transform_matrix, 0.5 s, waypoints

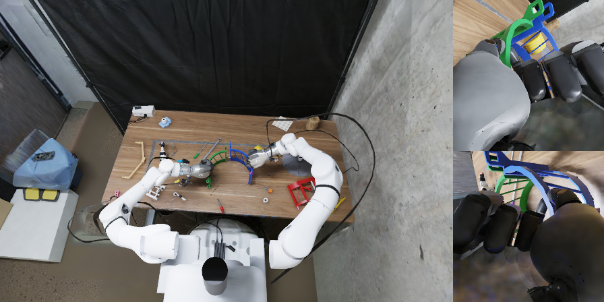R 562 -118 145, 66 40 -64, 50 -87 -4, 6, tips -65 -155 226, -65 -167 226, -31 -138 134, -12 -143 127, 7 -146 125. L 540 115 128, 90 -26 -34, -26 -96 4, 7, tips -47 162 216, -48 177 217, -18 147 127, 0 153 117, 17 159 112. Camera -125 -11 1378, 51 2 -86, 5 -100 1
right matrix: 0.567 0.498 0.656 0.562 0.293 -0.866 0.405 -0.118 0.770 -0.037 -0.637 0.145; gripper: 0.006; thumb: -0.065 -0.155 0.226; index: -0.065 -0.167 0.226; middle: -0.031 -0.138 0.134; ring: -0.012 -0.143 0.127; little: 0.007 -0.146 0.125
left matrix: 0.334 -0.265 0.905 0.540 -0.052 -0.963 -0.263 0.115 0.941 0.041 -0.335 0.128; gripper: 0.007; thumb: -0.047 0.162 0.216; index: -0.048 0.177 0.217; middle: -0.018 0.147 0.127; ring: 0.000 0.153 0.117; little: 0.017 0.159 0.112

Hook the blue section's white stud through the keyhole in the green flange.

right matrix: 0.572 0.483 0.663 0.561 0.263 -0.874 0.410 -0.117 0.777 -0.060 -0.626 0.142; gripper: 0.000
left matrix: 0.335 -0.265 0.904 0.540 -0.053 -0.963 -0.262 0.115 0.941 0.040 -0.337 0.128; gripper: 0.000; thumb: -0.047 0.161 0.216; index: -0.047 0.176 0.217
